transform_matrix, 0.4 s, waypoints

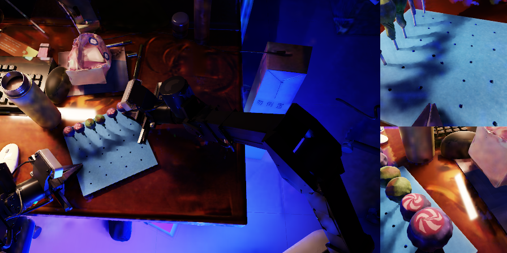R 553 -47 56, 64 66 -40, 72 -70 -1, 3. L 498 123 17, 17 -91 -38, -98 -19 0, 0. Camera 158 -3 766, 36 -21 -91, -51 -86 0
right matrix: 0.279 0.718 0.637 0.553 0.281 -0.696 0.661 -0.047 0.918 -0.005 -0.396 0.056; gripper: 0.003
left matrix: 0.074 -0.982 0.174 0.498 -0.368 -0.189 -0.910 0.123 0.927 0.003 -0.376 0.017; gripper: 0.000

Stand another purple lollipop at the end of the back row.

right matrix: 0.299 0.683 0.666 0.558 0.267 -0.730 0.629 -0.052 0.916 -0.010 -0.401 0.046; gripper: 0.000
left matrix: 0.096 -0.981 0.169 0.495 -0.379 -0.193 -0.905 0.123 0.920 0.023 -0.391 0.012
